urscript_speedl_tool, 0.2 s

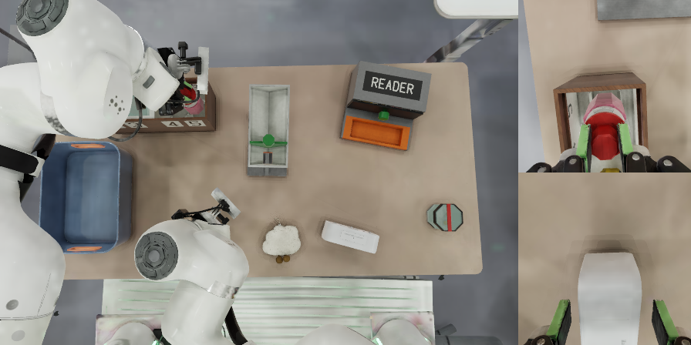R -154 786 -90, 1 100 0, 70 -1 -71, 67. L -176 654 231, 22 97 5, 1 5 -100, 23. Camera 845, -1 100 8, 100 1 0

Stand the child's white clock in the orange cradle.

speedl(in_tool([-0.002, -0.003, 0.007, 0.04, 0.00, 0.00]), a=5) # right
rq_move(171) # right
speedl(in_tool([-0.011, -0.005, 0.042, -0.02, 0.00, 0.00]), a=5) # left
rq_move(255) # left
